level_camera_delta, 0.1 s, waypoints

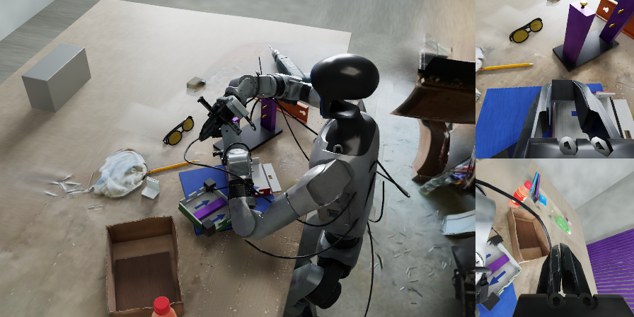R -78 748 921, -55 29 -79, -65 -74 18, 0. L -22 920 1063, -17 54 82, 98 -1 21, 24. Camera 1047, 0 66 75, 100 0 0

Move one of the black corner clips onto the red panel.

R501499500500499500500 L501500502500500500476
